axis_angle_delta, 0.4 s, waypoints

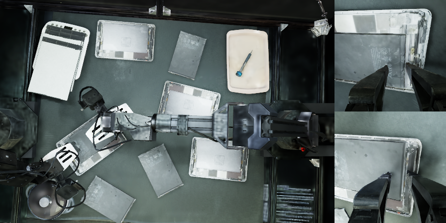R 11 146 19, -2 32 -95, 62 -74 -27, 21. L -74 258 19, 13 -19 -97, -57 79 -23, 25. Camera 6 -12 840, 7 -6 -100, 0 -100 6

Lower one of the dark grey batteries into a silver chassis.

right position: 0.1 -0.3 1.9; rotation: -0.89 0.45 0.03 0.1; gripper: 1.7
left position: -0.3 0.7 1.4; rotation: 0.79 0.59 0.13 2.0; gripper: 1.9
